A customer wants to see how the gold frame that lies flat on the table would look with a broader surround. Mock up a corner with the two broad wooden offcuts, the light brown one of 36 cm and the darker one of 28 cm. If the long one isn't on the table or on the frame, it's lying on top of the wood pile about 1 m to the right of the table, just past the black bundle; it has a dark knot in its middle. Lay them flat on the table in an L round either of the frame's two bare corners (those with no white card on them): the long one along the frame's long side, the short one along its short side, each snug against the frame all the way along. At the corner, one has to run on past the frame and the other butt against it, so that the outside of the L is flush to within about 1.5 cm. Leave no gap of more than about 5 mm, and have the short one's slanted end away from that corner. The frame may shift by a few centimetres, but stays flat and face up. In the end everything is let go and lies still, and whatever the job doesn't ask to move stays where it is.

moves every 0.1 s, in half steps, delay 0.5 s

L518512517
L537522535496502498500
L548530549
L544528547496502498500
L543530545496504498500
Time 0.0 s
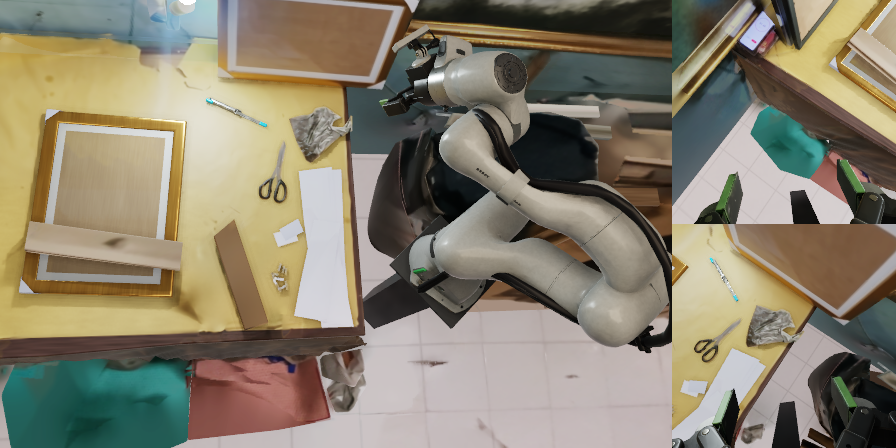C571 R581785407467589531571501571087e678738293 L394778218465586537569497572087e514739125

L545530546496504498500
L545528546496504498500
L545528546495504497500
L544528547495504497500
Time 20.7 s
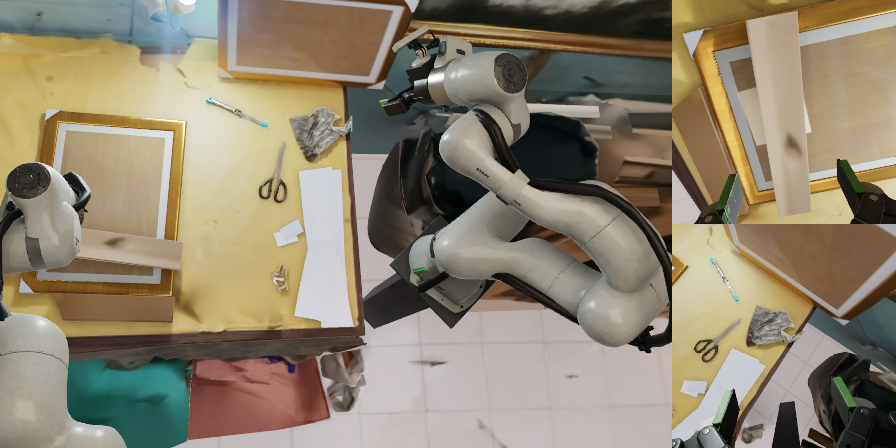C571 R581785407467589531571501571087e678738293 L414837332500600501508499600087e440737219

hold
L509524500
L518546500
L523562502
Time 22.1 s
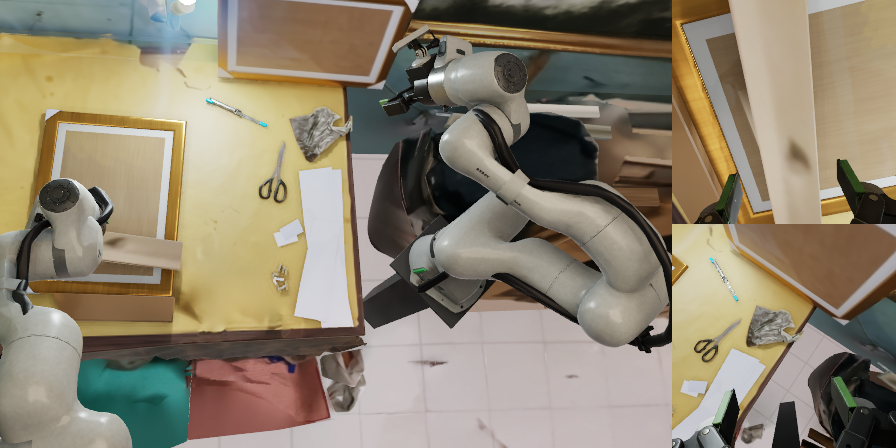C571 R581785407467589531571501571087e678738293 L422857331500600500509500600087e440742223

L499516502
L499522502
L498520504
L498516504
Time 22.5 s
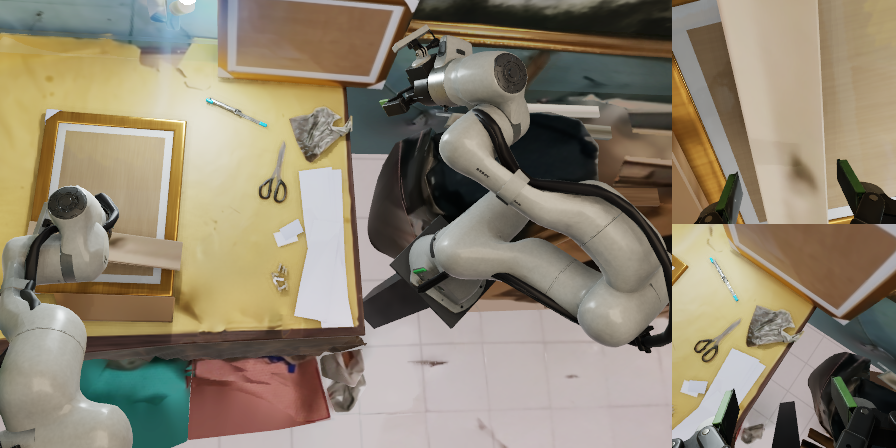C571 R581785407467589531571501571087e678738293 L423866331500600500509500600087e439746226

L498514504
L499516502
L499512502
L498506504502500501460
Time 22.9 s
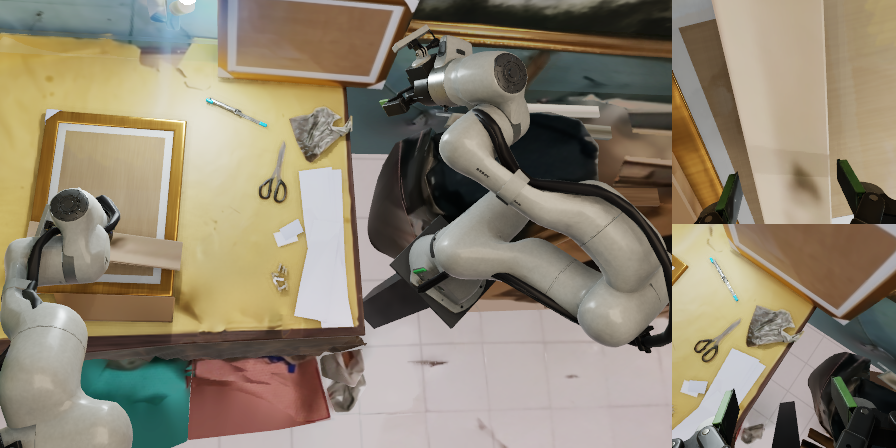C571 R581785407467589531571501571087e678738293 L423869331500600500509500600087e439747227

L498502504500500500460
L499502502500500500460
L500502500500500500460
L500504500500500500460
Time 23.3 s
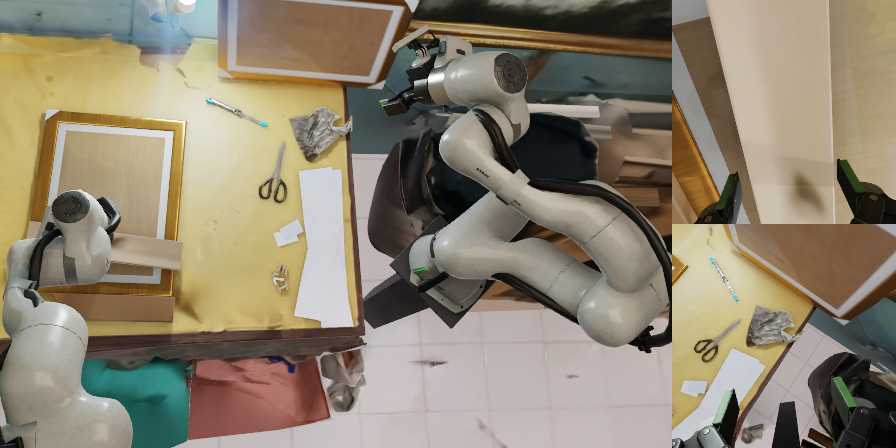C571 R581785407467589531571501571087e678738293 L423872331500600500509500600087e439748228

L500502500500500500460
L500482500500500500460
L500460500
L507424499500504500490
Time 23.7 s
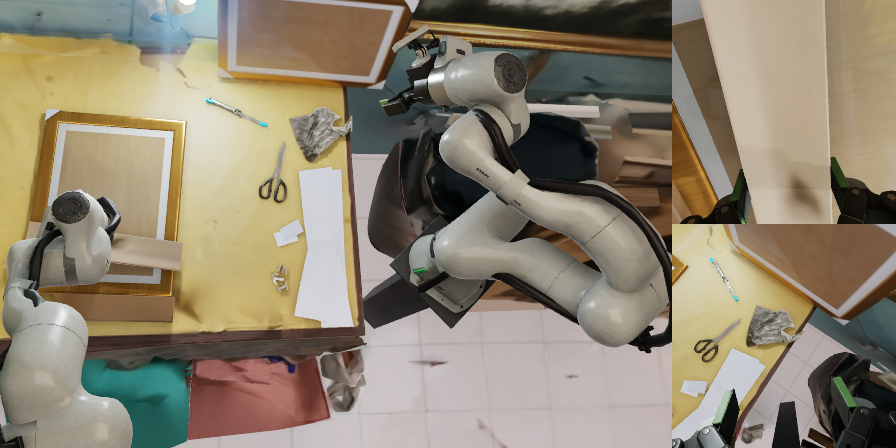C571 R581785407467589531571501571087e678738293 L422872331500600500509500600071e438749228

L513402500500508500490
L526414497500520500490
L534436498498530499490
L545458499499534497490
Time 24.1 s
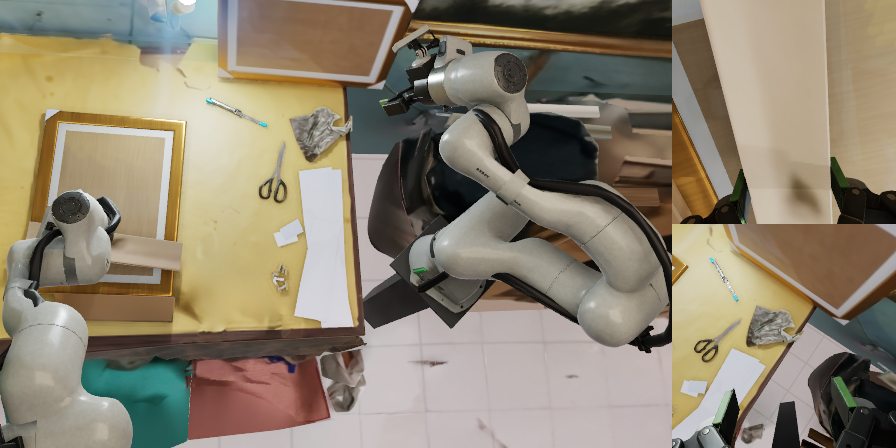C571 R581785407467589531571501571087e678738293 L422871331500600500509500600071e439748227

L547462503500534500490
L548472501502534501490
L549480499500536500490
L547488500500536500490
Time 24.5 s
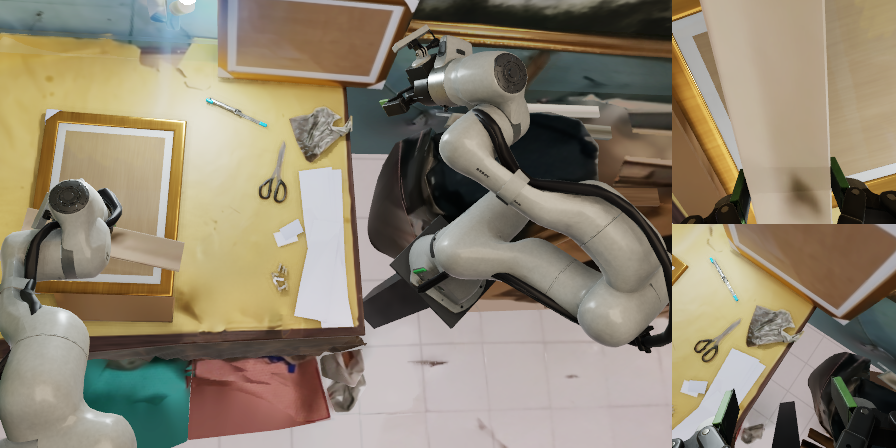C571 R581785407467589531571501571087e678738293 L426855331499600500520500598071e442740223

L544488501500534500490
L544490501500534500490
L547488500500536500490
L544490501502536501490
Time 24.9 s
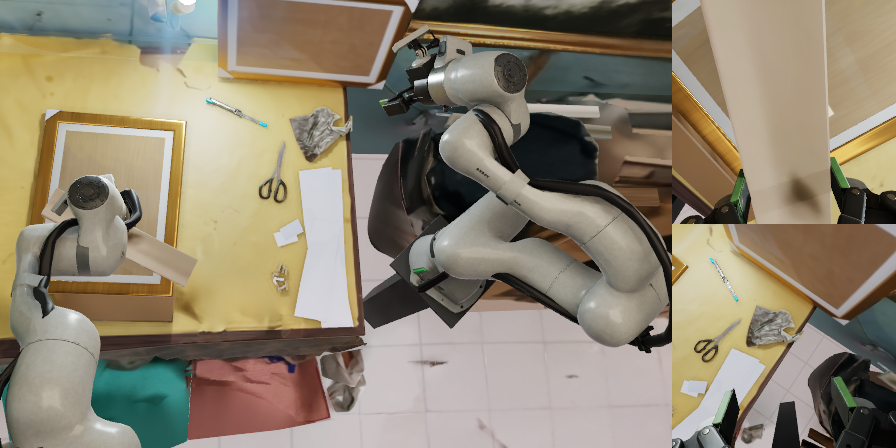C571 R581785407467589531571501571087e678738293 L436849331500600500545500589071e444737221

L544490501502536501490
L544490501502536501490
L543490503500534500490
L546490502500534500490
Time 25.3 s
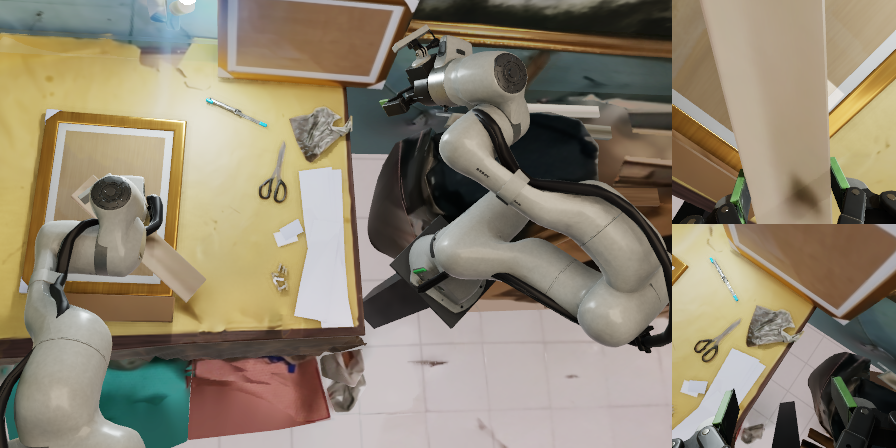C571 R581785407467589531571501571087e678738293 L446849332501600500567500574071e446737221

L546490502500536500490
L549490503502536501490
L552490502500534500490
L552490502500532500490
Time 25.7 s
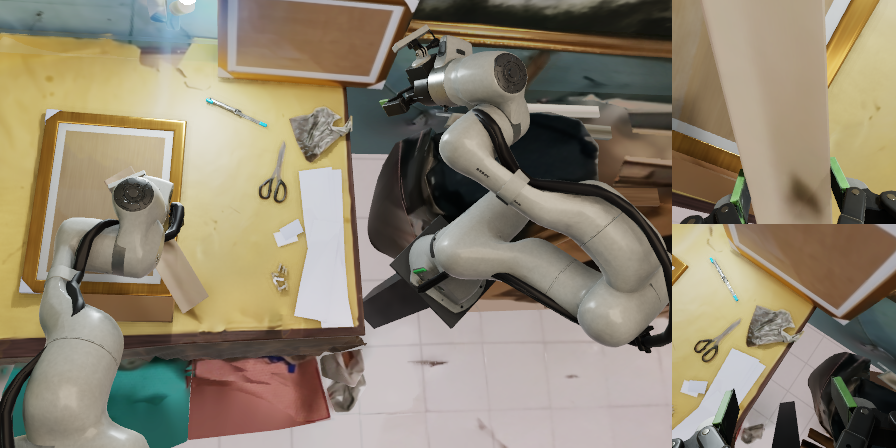C571 R581785407467589531571501571087e678738293 L456848332500600500585500553071e448736221

L545492504500528500490
L535492506502522501490
L518492504500510500490
L514492504500506500490
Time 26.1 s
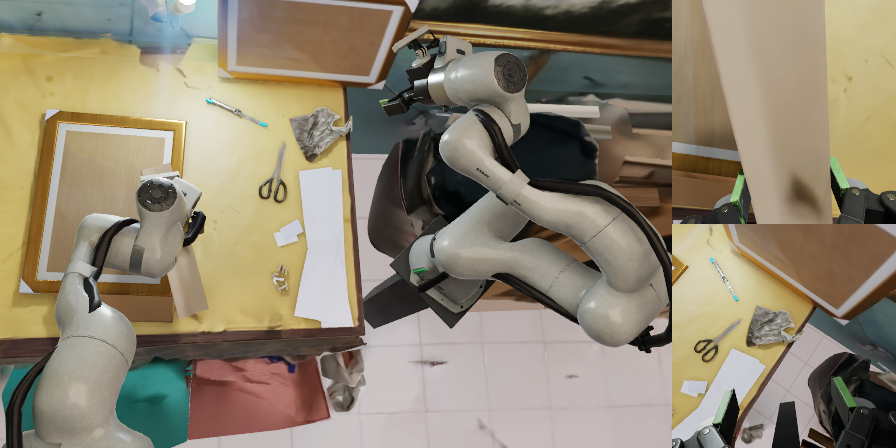C571 R581785407467589531571501571087e678738293 L466847332500600500596500528071e450736222

L516492503500508500490
L523492502500508500490
L519492502502506501490
L512492503502506501490
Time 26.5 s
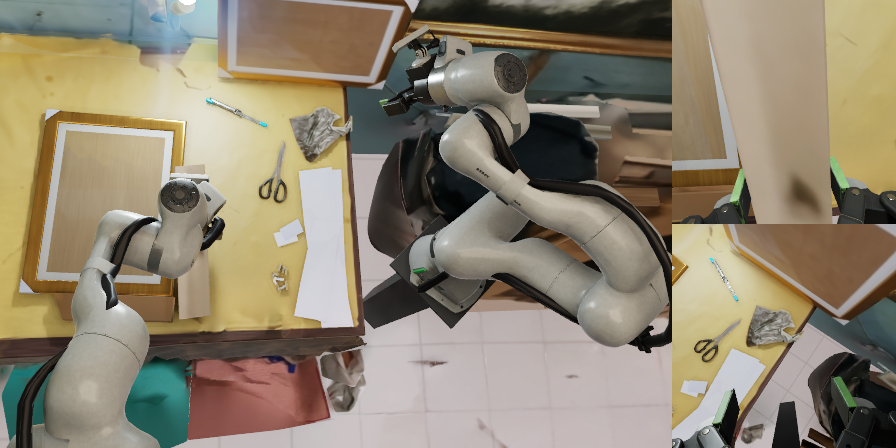C571 R581785407467589531571501571087e678738293 L475847332501600500599499510071e452737223

L512494503500506500490
L514494502500506500490
L514494504
L507492503
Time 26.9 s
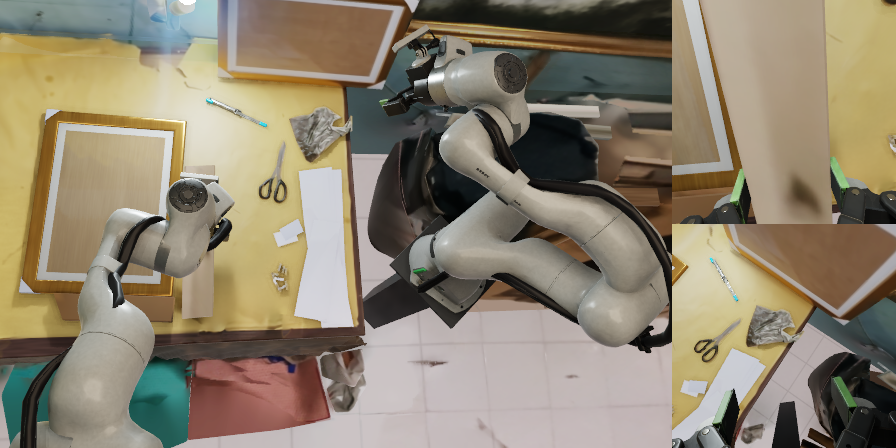C571 R581785407467589531571501571087e678738293 L479846332501600500600499505071e453737223

L501492503
L499494502
L499494502
L499494502
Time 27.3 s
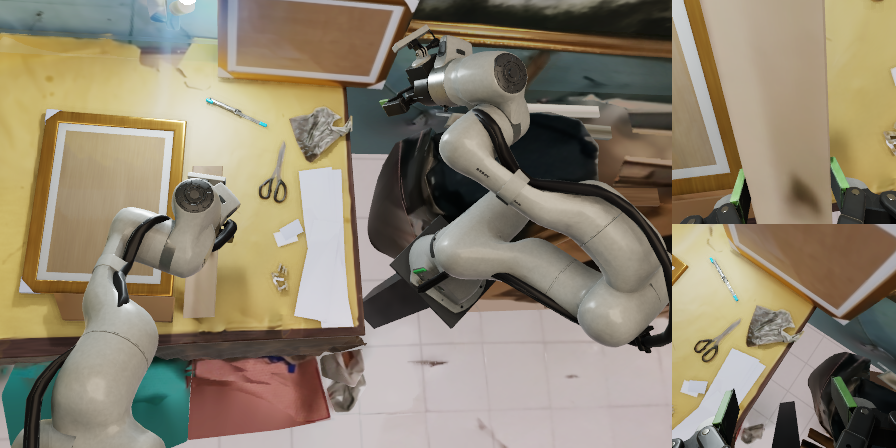C571 R581785407467589531571501571087e678738293 L482846332501600500600499501071e453737224

L499494502
L500496500
hold
hold
hold
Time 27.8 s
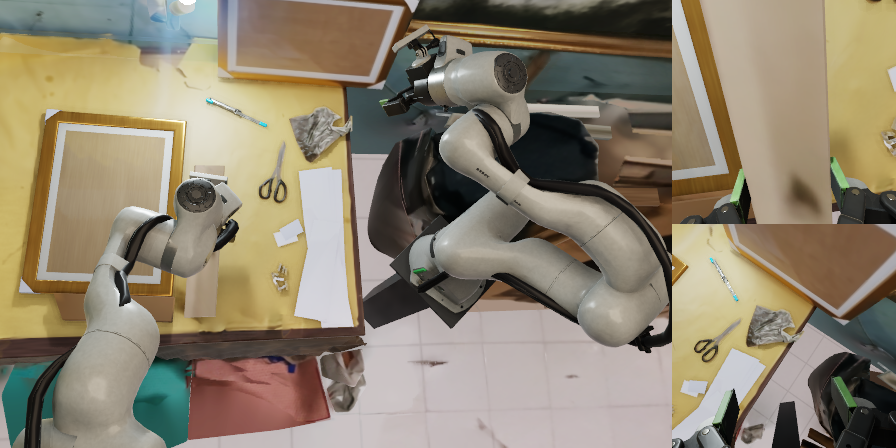C571 R581785407467589531571501571087e678738293 L482846333501600500600499501071e454737224

L494524499
L489550499
L488568503
L490566506503502499490
L491558505
L492558503
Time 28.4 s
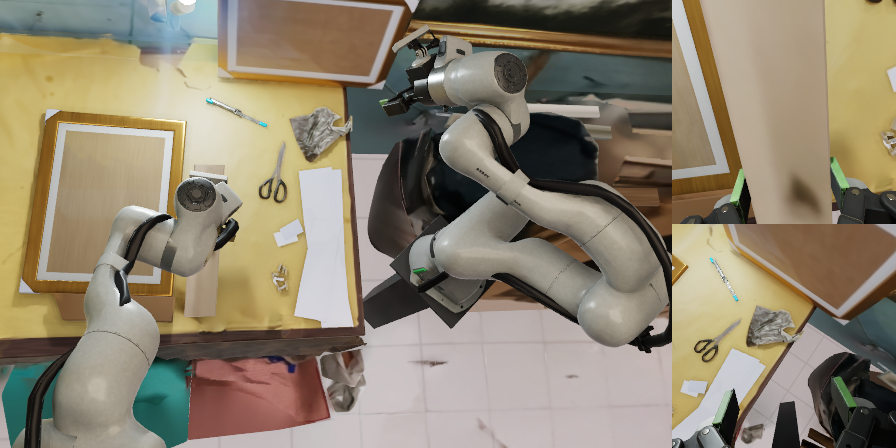C571 R581785407467589531571501571087e678738293 L482846332500600500600500501071e453738224

L492562503
L496560505
L498548504
L500538504
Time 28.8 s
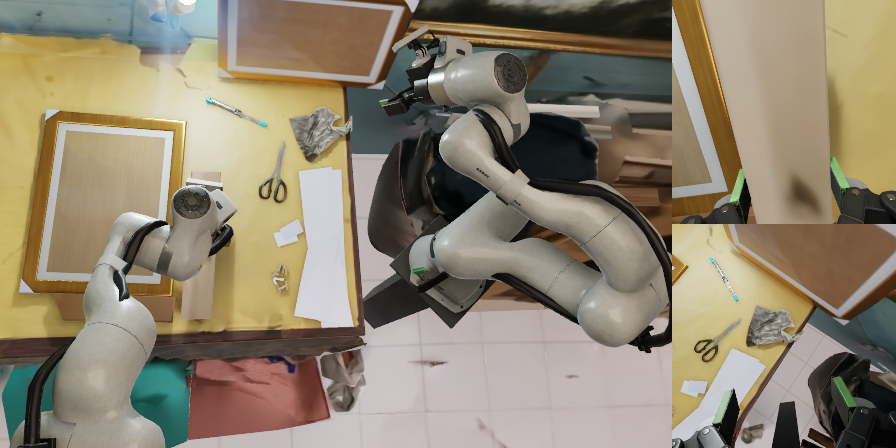C571 R581785407467589531571501571087e678738293 L479858332501600500600499500071e452742228

L500524504
L500518504
L500512504
L500514504
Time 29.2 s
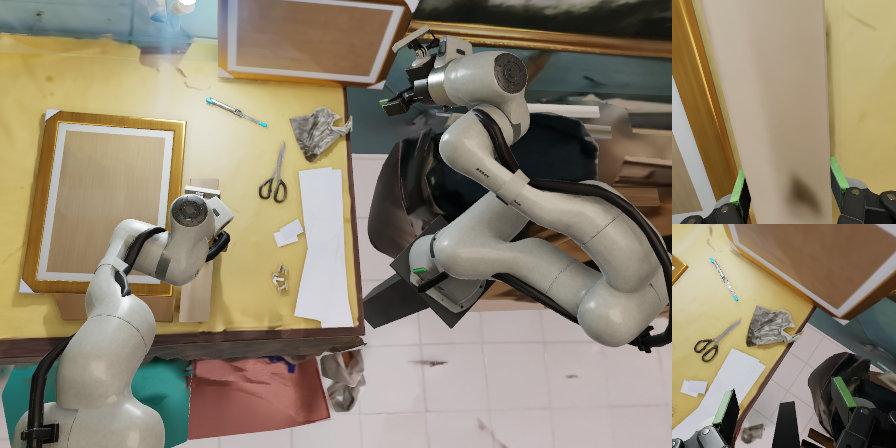C571 R581785407467589531571501571087e678738293 L478870332501600500600499500071e451747231

L500510504500500500516
L500508504500500500516
L498504504500500513516
L496500503499500526511
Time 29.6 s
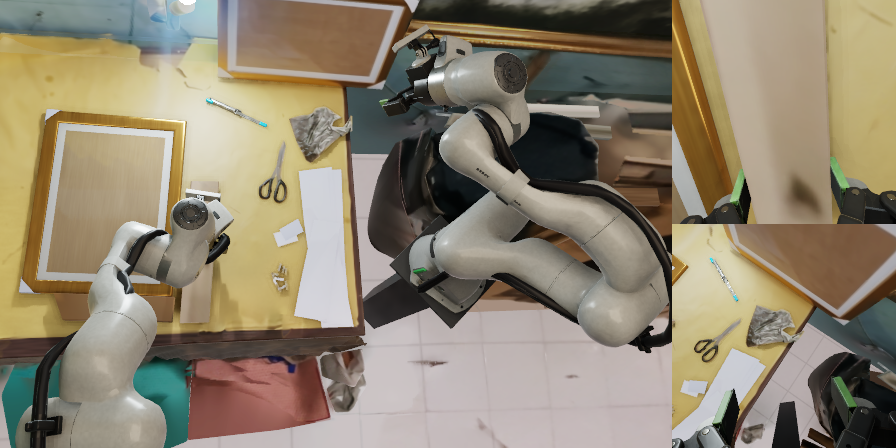C571 R581785407467589531571501571087e678738293 L478875332501600500600499500071e451749233

L493494501499500530500
L484492501500500524500
L470500499501500512500
L471506500
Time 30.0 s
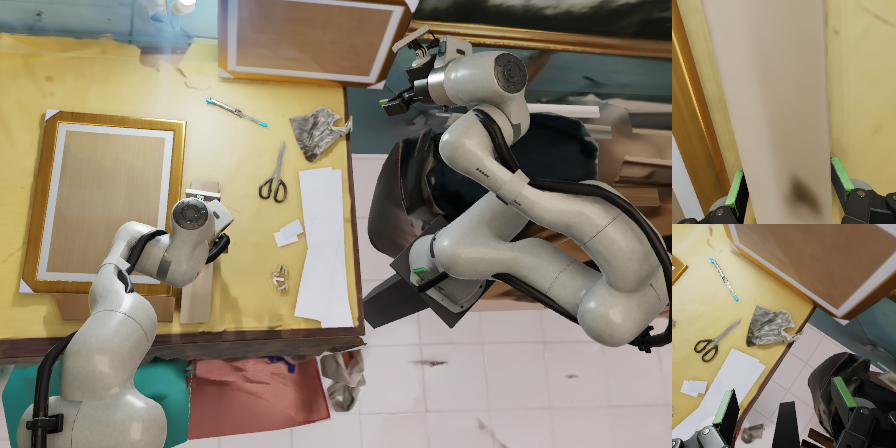C571 R581785407467589531571501571087e678738293 L477876332499600500600501500081e452750233

L479506499
L480504500
L486504498
L486504498
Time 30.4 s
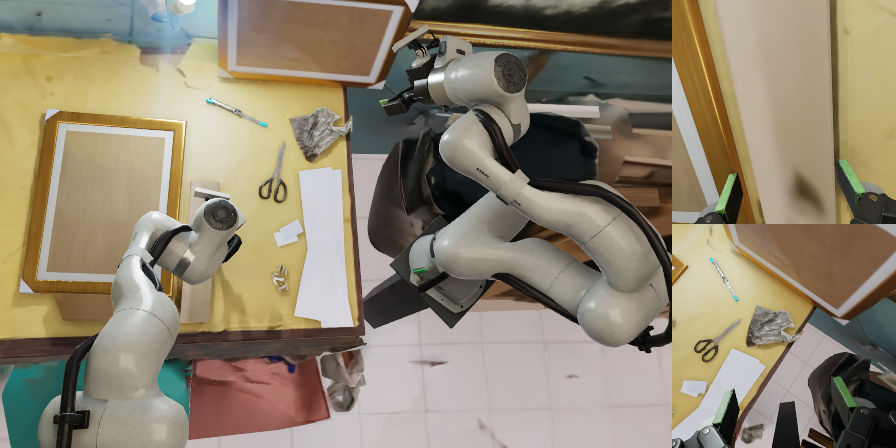C571 R581785407467589531571501571087e678738293 L475874333482598500598518500087e459749234

L483504499
L483504499
L487504498
L492504498
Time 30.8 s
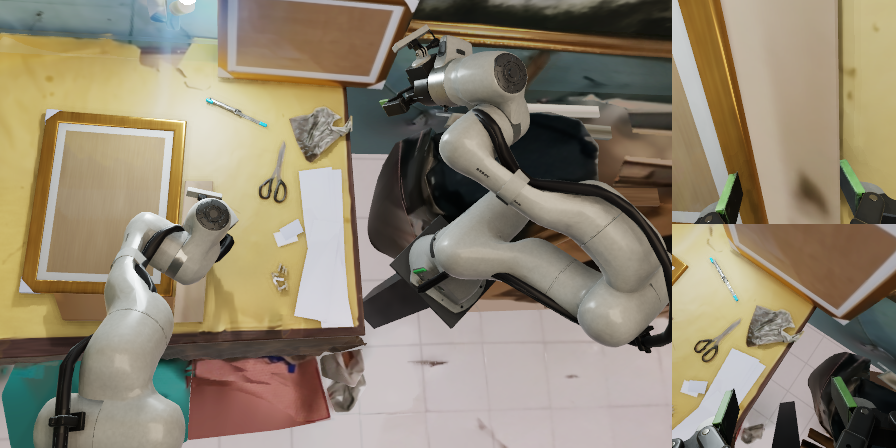C571 R581785407467589531571501571087e678738293 L472874333482598500598519500087e458748234

L492504498
L492504498
L492504498
L492504498
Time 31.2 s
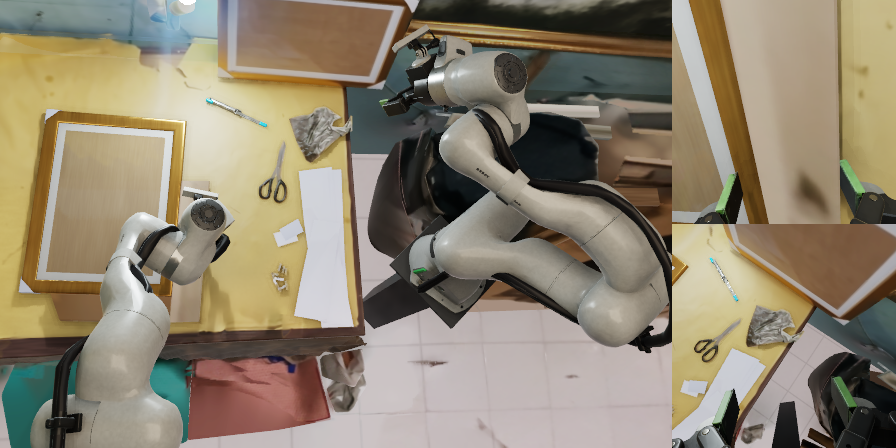C571 R581785407467589531571501571087e678738293 L469874333482598500598518500087e457748233

L496504500
L498502499
hold
hold
L504498500
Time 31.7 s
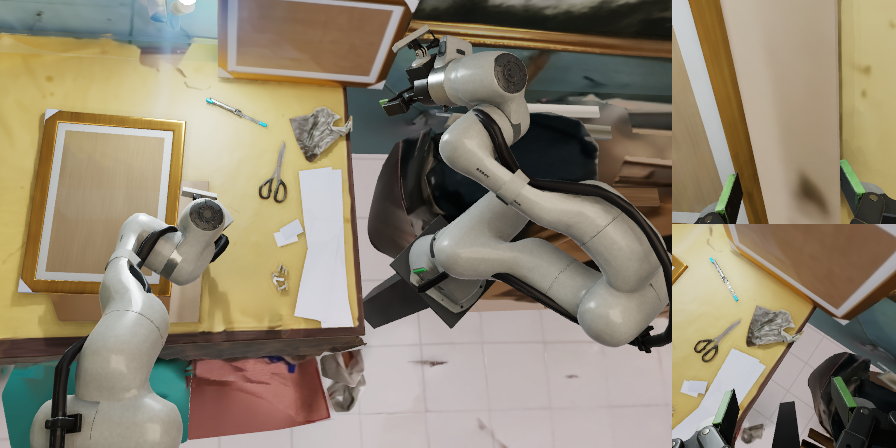C571 R581785407467589531571501571087e678738293 L469874333482598501598518499087e457748233

L509494500
L512462499
L513432500
L511402490498500495500
L508402477498500490500
L500418467500500487500
L498428462500500487500
L501440456500500487500
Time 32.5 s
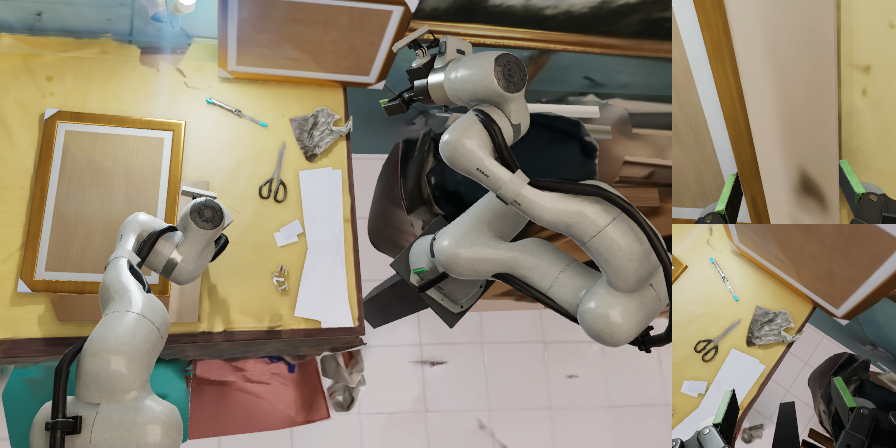C571 R581785407467589531571501571087e678738293 L468870333481598501598519500087e457746232

L498444457499502488500
L495446455501502489500
L496444456501500489500
L495444455501500489500
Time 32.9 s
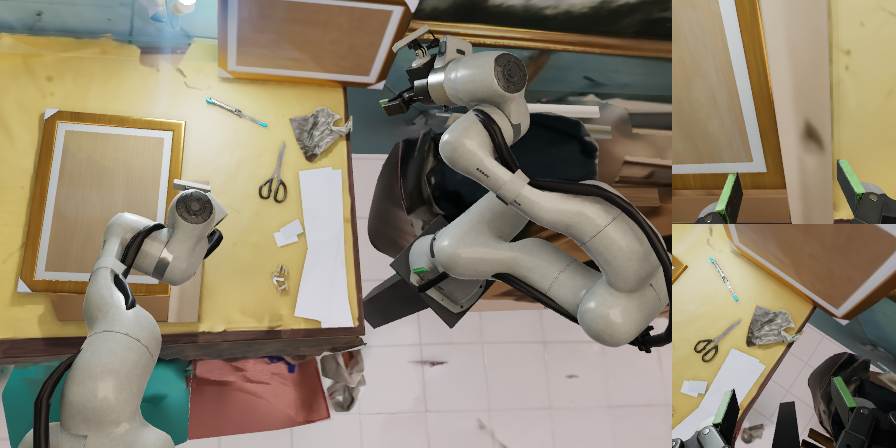C571 R581785407467589531571501571087e678738293 L467851329486599500599514500087e456735222

L496444456501500489500
L496446456500502491500
L496446456499502493500
L506468474
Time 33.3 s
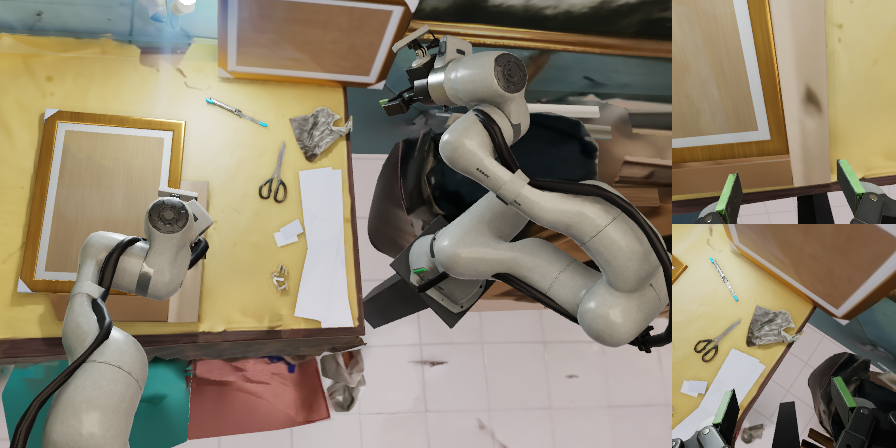C571 R581785407467589531571501571087e678738293 L463840320493600500600507500087e456726211

L510490494
L514506504
L511502505
L511496505
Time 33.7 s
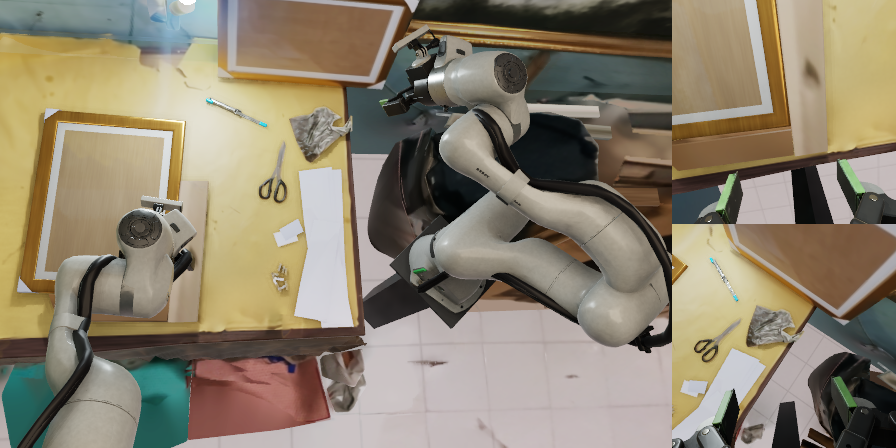C571 R581785407467589531571501571087e678738293 L460828311499600500600501500087e458719200

L512498503
L508500502
hold
hold
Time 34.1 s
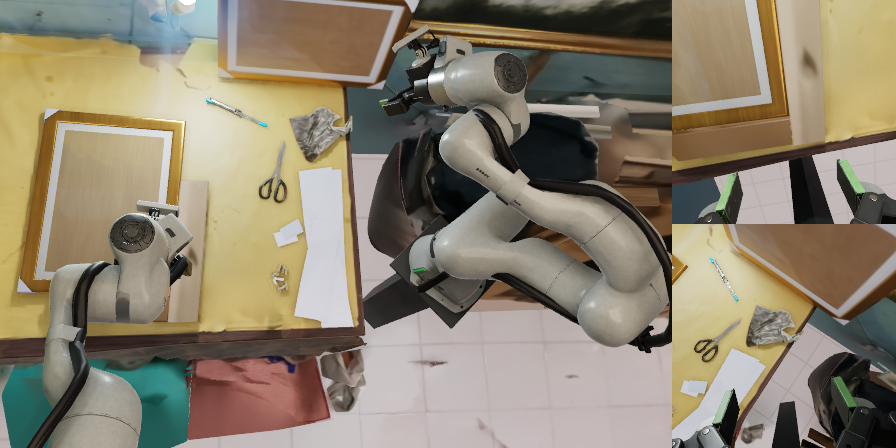C571 R581785407467589531571501571087e678738293 L459826308500600500600500500087e460717196

hold
L484512488500500500471
L464526474500500500471
L448536464501500498460
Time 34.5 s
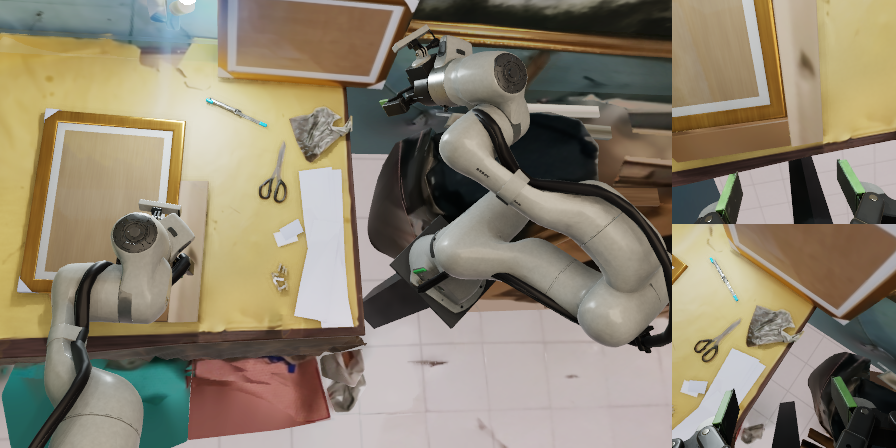C571 R581785407467589531571501571087e678738293 L460826309500600500600500499087e460717196

L452536466503500499460
L456532466502500501460
L456534466502500501460
L454534467502502501460
L452534466503502499465
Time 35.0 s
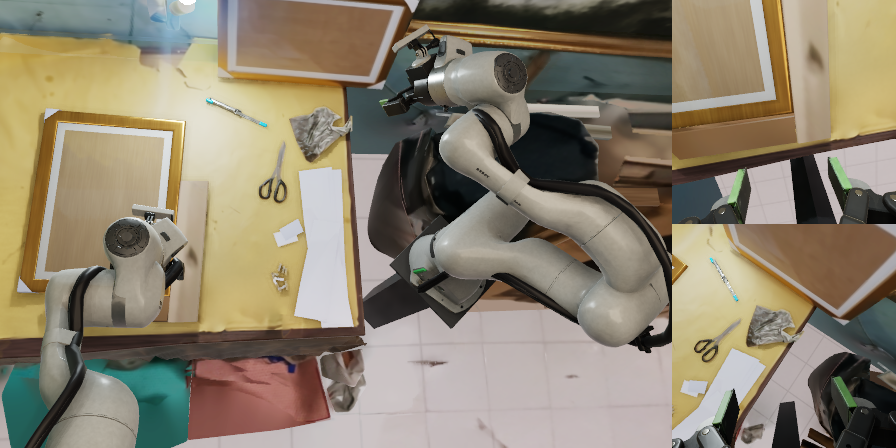C571 R581785407467589531571501571087e678738293 L456829306500600499600500500069e459717195

L454532467501500498475
L455532465500500500485
L455534468502500501495
L455536468
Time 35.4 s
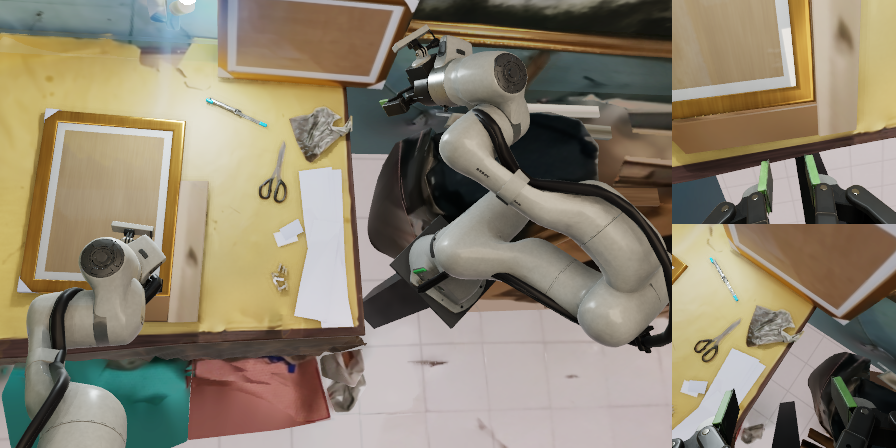C571 R581785407467589531571501571087e678738293 L447835299500600499600500500034e459716193

L451536468
L451534468
L454538471
L456542471
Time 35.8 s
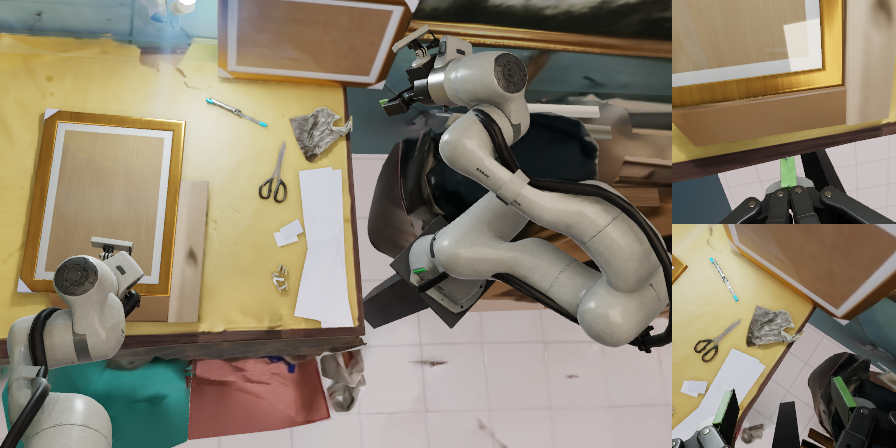C571 R581785407467589531571501571087e678738293 L436843292501600499600499500000e456716192

L465552477
L471558482
L484564492
L487558498
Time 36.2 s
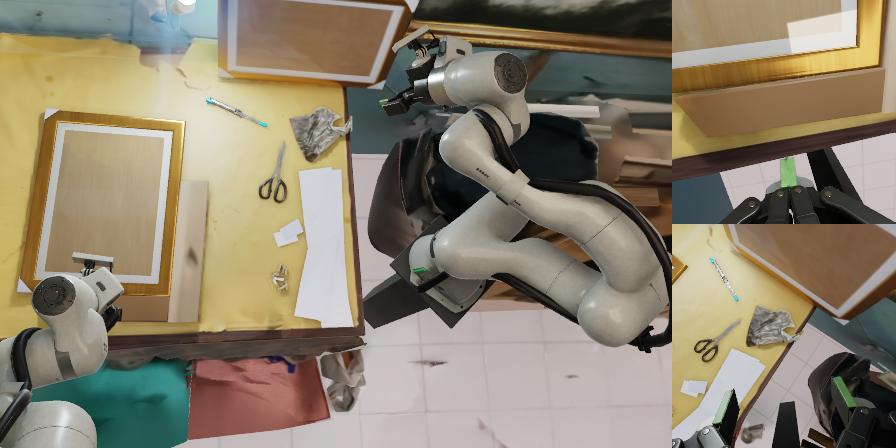C571 R581785407467589531571501571087e678738293 L426851285501600500600499500000e453717193

L495538502
L496528503
L499526502
L499530502
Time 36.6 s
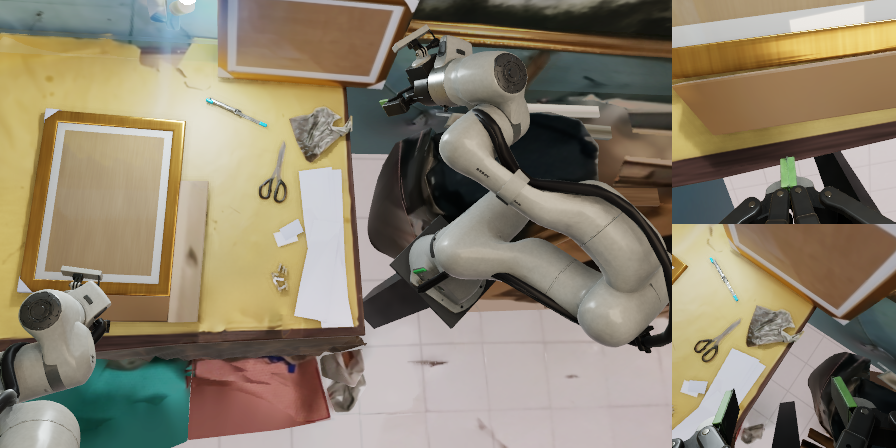C571 R581785407467589531571501571087e678738293 L420861280501600500600499500000e448719196

L498522504
L496508509
L498502514
L500502513
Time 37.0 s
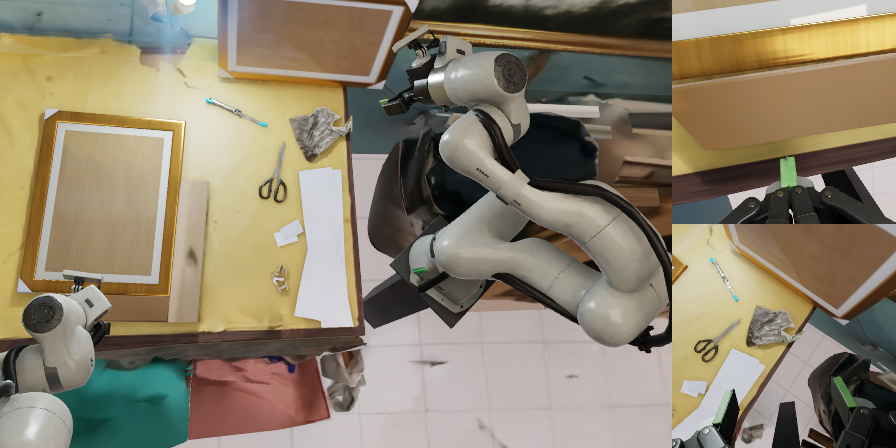C571 R581785407467589531571501571087e678738293 L419870280501600500600499500000e443723200

L499504511
L498500510
L497500512
L499500511
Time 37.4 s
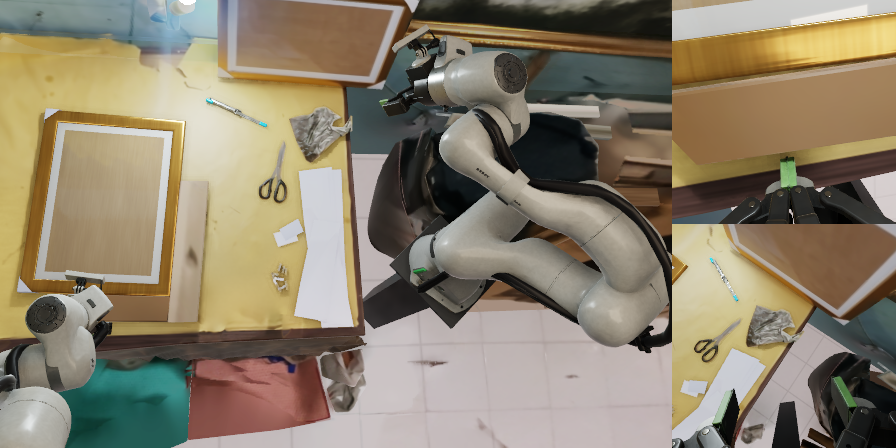C571 R581785407467589531571501571087e678738293 L419873281501600500600499500000e441725203

L499500506
hold
hold
hold
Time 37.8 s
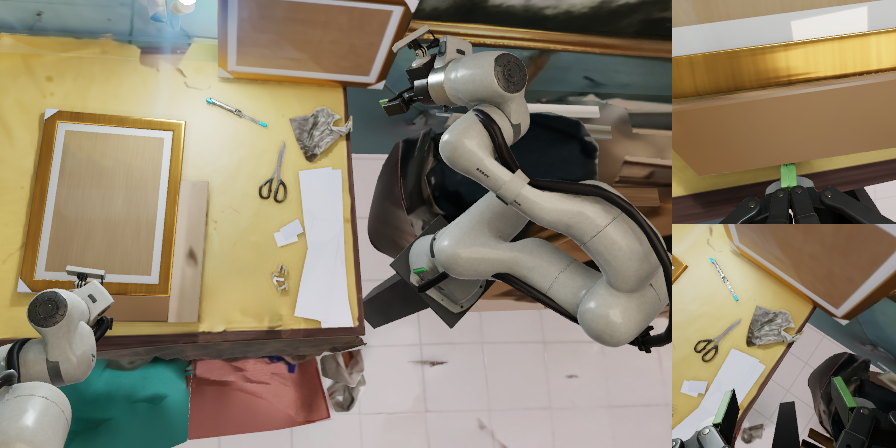C571 R581785407467589531571501571087e678738293 L419874283501600500600499500000e441726204

L498496495
L500492487
L501458485500500500529
L502428487500500500529
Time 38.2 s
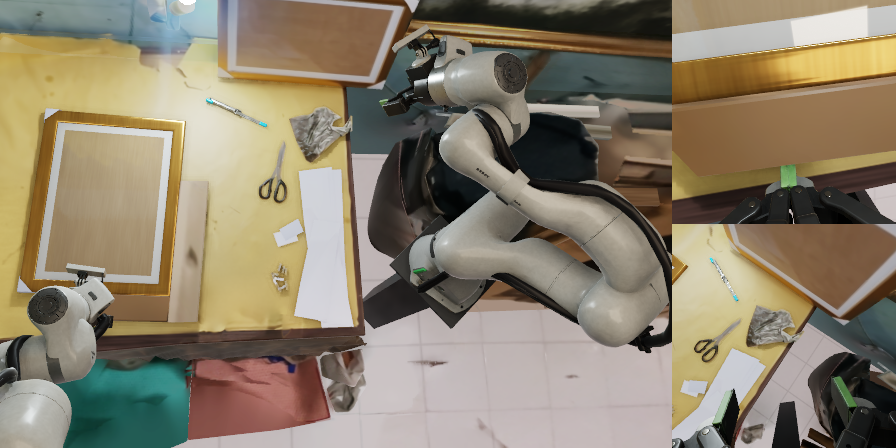C571 R581785407467589531571501571087e678738293 L419874284501600500600499500000e441726204

L508400497498500499540
L516396499498502499540
L529400509499502497540
L533402514501500498540
L542406520499500497540
L545408521498500499538
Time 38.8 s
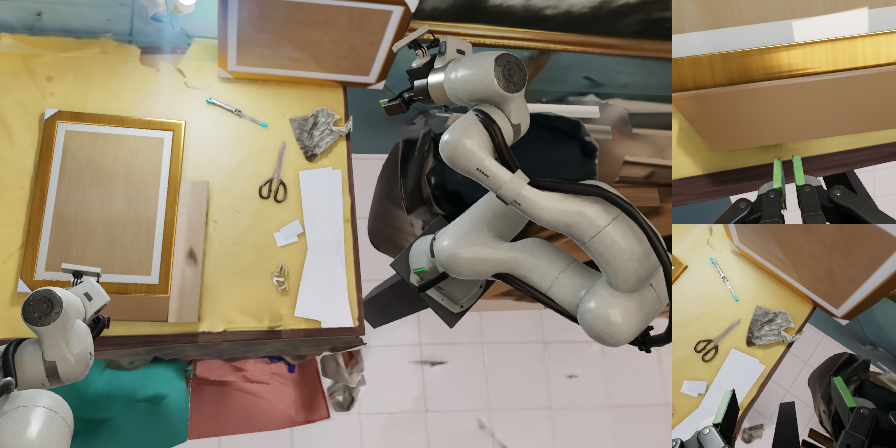C571 R581785407467589531571501571087e678738293 L418863283500600500600500500016e445722199

L543416522498500499529
L539424521500500500519
L521462508499500497510
L504490500
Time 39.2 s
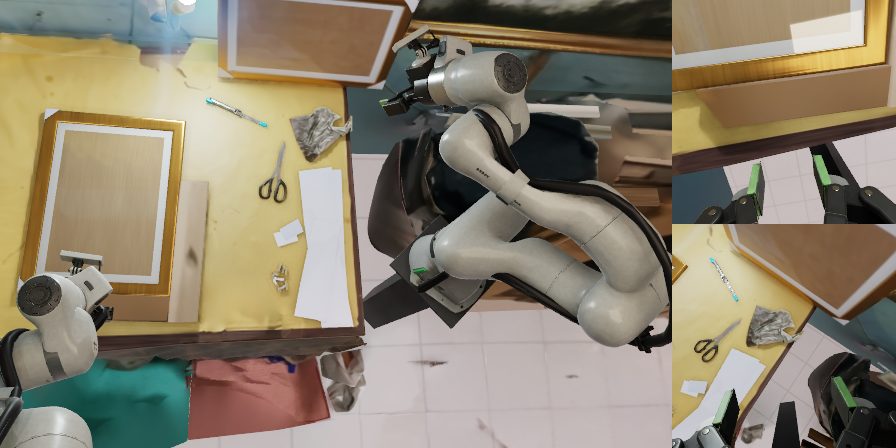C571 R581785407467589531571501571087e678738293 L422845286500600501600500500049e455716190

L497510496
L500504500
hold
hold
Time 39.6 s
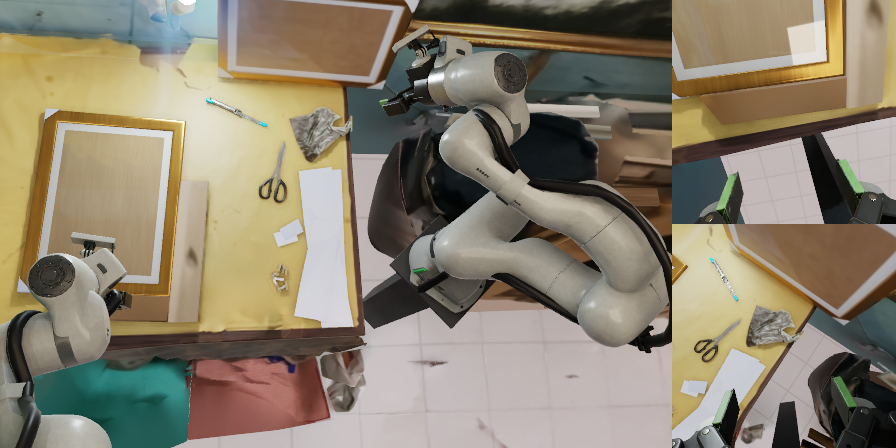C571 R581785407467589531571501571087e678738293 L432825291500600501600500499087e462713185

hold
hold
hold
hold
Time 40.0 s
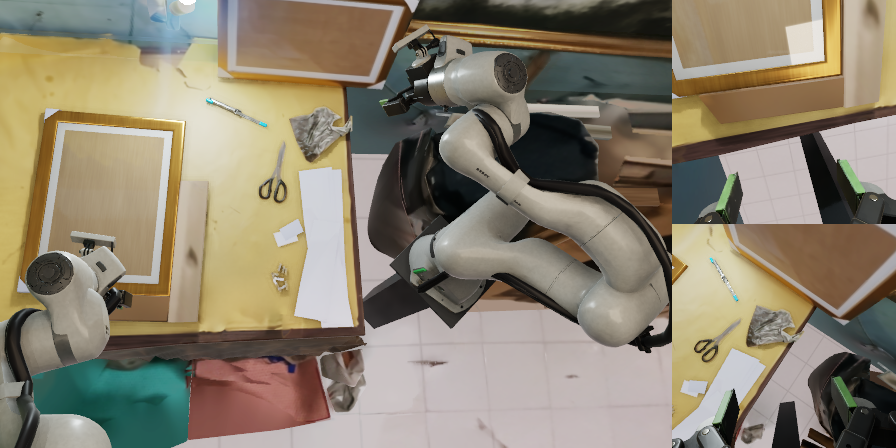C571 R581785407467589531571501571087e678738293 L431825291500600500600500500087e462713185

hold
hold
hold
hold
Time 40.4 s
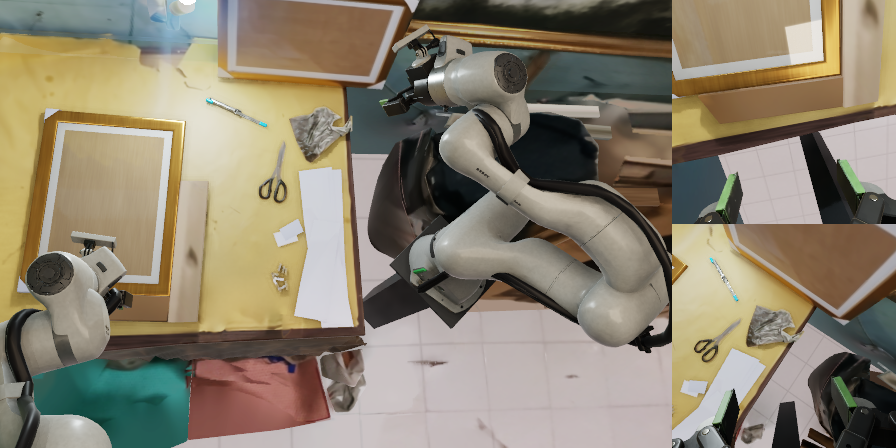C571 R581785407467589531571501571087e678738293 L432825291501600500600499499087e463713185

hold
hold
hold
hold
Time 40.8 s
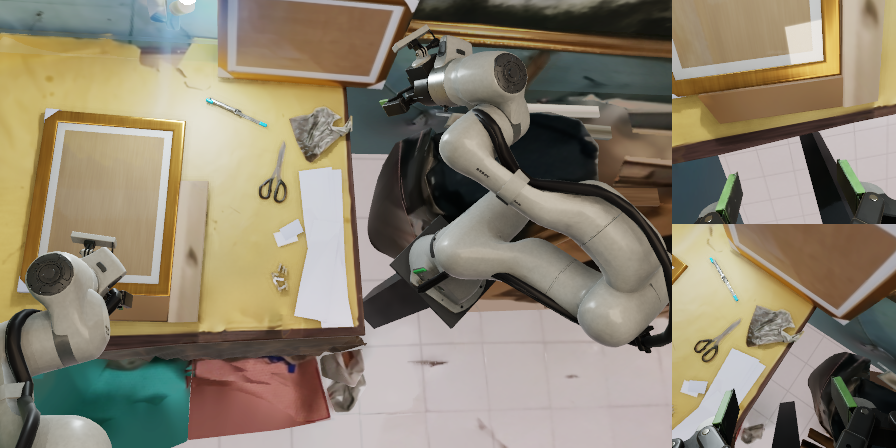C571 R581785407467589531571501571087e678738293 L432825291501600500600499499087e463713184

hold
hold
hold
hold
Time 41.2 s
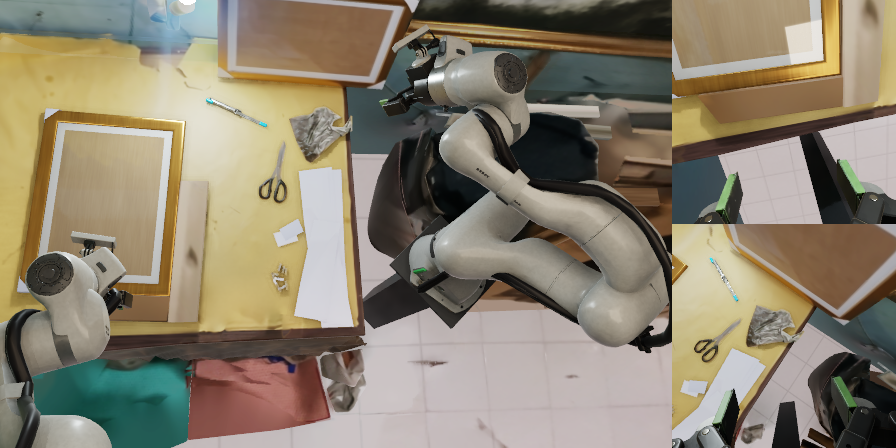C571 R581785407467589531571501571087e678738293 L432825291501600500600499499087e463713184

done
